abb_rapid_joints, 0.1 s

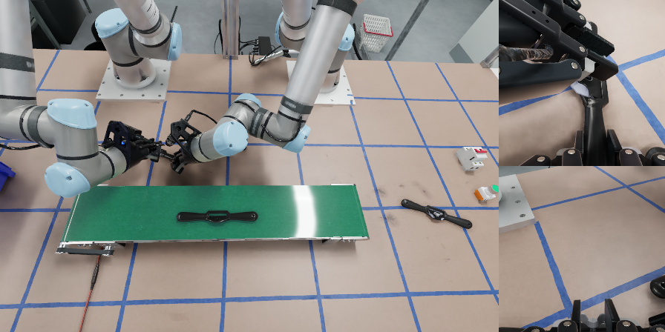R joints 82 -65 108 -83 -79 191, 345 -235 48, -73 30 -61, 41 91 -3, 24. L joints -117 -125 -109 -32 48 85, 379 -172 15, -28 -61 -74, -91 41 1, 25. Camera 808 13 706, -50 7 -86, 3 100 6
T_ROB_R: MoveAbsJ [81.9,-64.5,108.4,-82.6,-79.4,191.2], vmax, fine, tool0;
T_ROB_R: g_MoveTo 24.0;
T_ROB_L: MoveAbsJ [-116.5,-124.7,-108.8,-32.5,48.0,85.2], vmax, fine, tool0;
T_ROB_L: g_MoveTo 24.7;

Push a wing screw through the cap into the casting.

T_ROB_R: MoveAbsJ [81.8,-64.3,109.0,-83.5,-79.4,191.2], vmax, fine, tool0;
T_ROB_R: g_MoveTo 0.0;
T_ROB_L: g_MoveTo 0.0;
